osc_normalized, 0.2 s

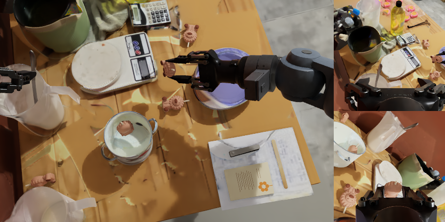R 514 63 114, 25 90 -36, 69 10 72, 37. L 418 332 324, 54 -15 -83, -26 -96 1, 103. Camera 141 -4 855, 34 9 -94, 2 -100 -9

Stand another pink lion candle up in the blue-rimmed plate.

[0.032, -0.094, -0.001, 0.052, 0.171, -0.273, 0.76, 0.000, 0.000, 0.000, 0.000, 0.000, 0.000, -1.00]
